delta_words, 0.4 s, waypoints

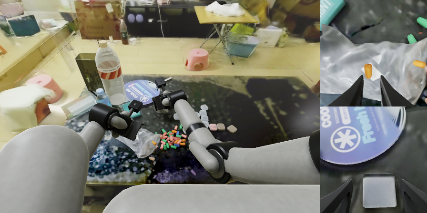R 3 578 594, -31 71 64, 89 -1 45, 62. L -108 548 383, 19 89 41, 90 1 -44, 21. Base. Camera 611, 0 72 70, 100 0 0

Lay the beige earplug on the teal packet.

R right 12 up 32 near 18 tipaway 0 close 1 L right 19 up 6 near 20 tipnear 1 cw 15 tipleft 2 open 1 B500500500
